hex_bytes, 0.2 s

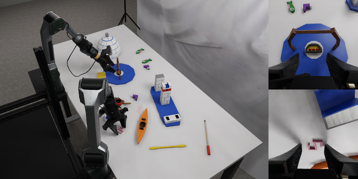R -77 994 759, 27 93 -24, 64 2 77, 51. L -139 950 1205, 64 76 11, 16 1 -99, 63. Camera 1009, 0 69 73, 100 0 0

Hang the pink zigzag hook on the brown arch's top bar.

7FE8027FA7FD8078007F28008008008008008005CB
